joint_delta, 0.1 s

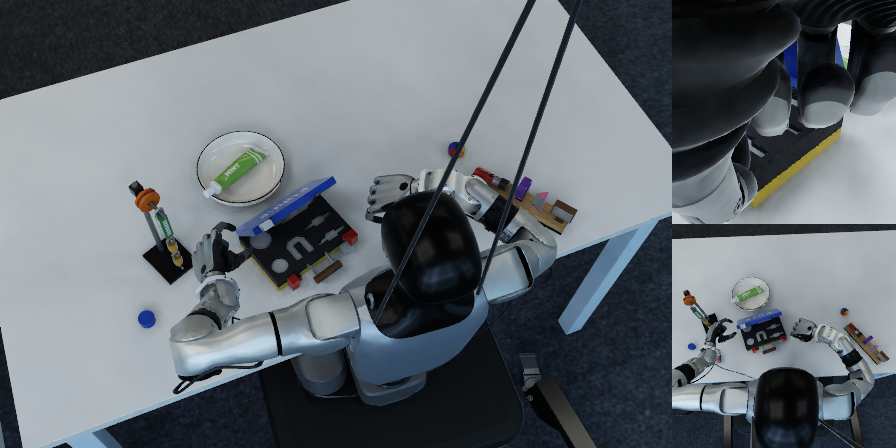R joints -21 -43 28 -15 -37 -26 43, 251 -46 86, -34 25 -91, 46 89 7, 0, tips -42 85 123, -38 98 123, -32 75 77, -47 78 73, -57 80 60. L joints -5 94 -59 -17 -39 -17 36, 272 221 113, 42 -80 -43, 91 40 14, 40, tips 12 71 133, 10 125 131, 14 82 77, 29 84 75, 42 84 66. Camera -418 243 1305, 49 -14 -86, -28 -96 0

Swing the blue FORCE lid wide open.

Rt500500500i500500500 L460471508456490587506504i500500500
